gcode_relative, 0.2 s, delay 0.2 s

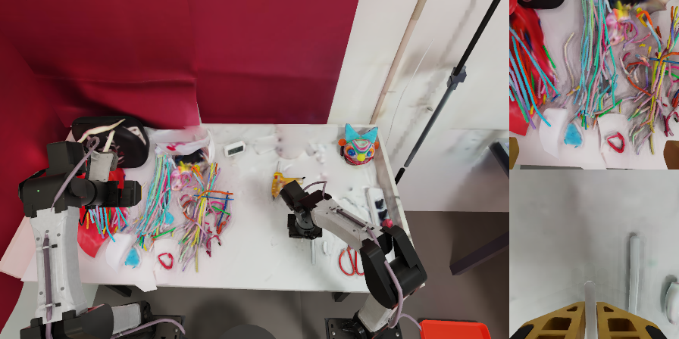R 278 -149 55, 12 -2 -99, -6 -100 1, 6. L 276 355 309, 49 -1 -87, 1 -100 2, 94. Camera -107 -26 981, 56 3 -83, 2 -100 -2

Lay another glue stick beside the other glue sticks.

T1 G91 G1 X-8.7 Y0.4 Z-7.5 A0.1 B0.2 C0.6 S1.7
